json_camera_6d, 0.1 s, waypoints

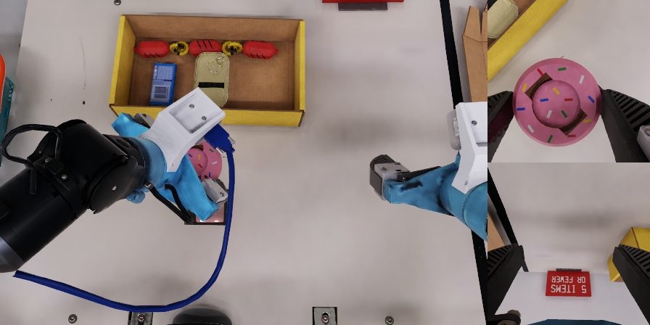R 241 1 565, -3 -30 95, -100 6 -1, 95. L -73 2 600, 26 0 97, 69 70 -18, 79. Camera 834, -1 -27 -96
{"right": {"position": [0.241, 0.001, 0.565], "rotation": [0.056, 0.953, 0.297, -0.998, 0.062, -0.011], "gripper": 0.095}, "left": {"position": [-0.073, 0.002, 0.600], "rotation": [0.675, -0.714, -0.186, 0.690, 0.700, -0.183], "gripper": 0.079}}

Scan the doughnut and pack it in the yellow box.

{"right": {"position": [0.241, 0.001, 0.565], "rotation": [0.059, 0.952, 0.300, -0.998, 0.064, -0.006], "gripper": 0.096}, "left": {"position": [-0.086, -0.034, 0.607], "rotation": [0.662, -0.728, -0.179, 0.704, 0.686, -0.185], "gripper": 0.039}}
